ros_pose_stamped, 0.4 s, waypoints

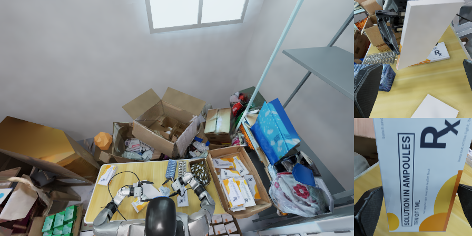R 211 17 141, -30 89 -35, 83 43 37, 76. L 204 103 178, 3 -96 -28, -96 5 -26, 80. Camera -49 -63 1125, 67 -3 -74, -7 -100 -3
right_pose: {position: {x: 0.2115, y: 0.0168, z: 0.1405}, orientation: {x: -0.335, y: -0.751, z: -0.417, w: 0.388}}
right_gripper: {position: 0.0756}
left_pose: {position: {x: 0.2042, y: 0.1031, z: 0.1777}, orientation: {x: 0.490, y: -0.631, z: 0.485, w: 0.356}}
left_gripper: {position: 0.0805}

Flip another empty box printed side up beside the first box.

right_pose: {position: {x: 0.2159, y: 0.0098, z: 0.1022}, orientation: {x: -0.231, y: -0.893, z: -0.281, w: 0.265}}
right_gripper: {position: 0.0651}
left_pose: {position: {x: 0.2241, y: 0.1306, z: 0.1461}, orientation: {x: 0.490, y: -0.763, z: 0.341, w: 0.246}}
left_gripper: {position: 0.0822}
